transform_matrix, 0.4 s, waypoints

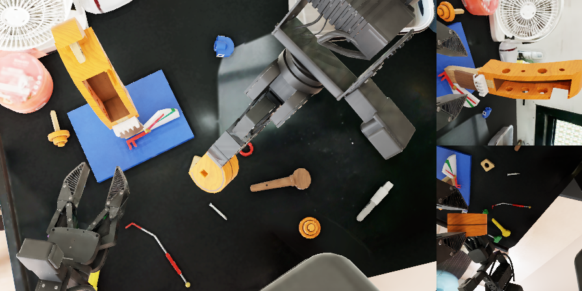R 277 -52 320, -13 61 -78, -26 74 62, 32. L 366 122 139, 75 -57 -32, -56 -82 13, 55. Camera 190 1 928, 16 -8 -98, -46 -89 0
right matrix: -0.958 -0.256 -0.127 0.277 -0.279 0.738 0.614 -0.052 -0.064 0.624 -0.779 0.320; gripper: 0.032
left matrix: 0.336 -0.563 0.755 0.366 -0.083 -0.816 -0.572 0.122 0.938 0.129 -0.321 0.139; gripper: 0.055

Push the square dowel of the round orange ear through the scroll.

right matrix: -0.958 -0.258 -0.127 0.277 -0.280 0.738 0.614 -0.052 -0.064 0.623 -0.779 0.320; gripper: 0.000
left matrix: 0.609 -0.254 0.752 0.427 -0.138 -0.967 -0.214 0.175 0.781 0.027 -0.624 0.080; gripper: 0.056
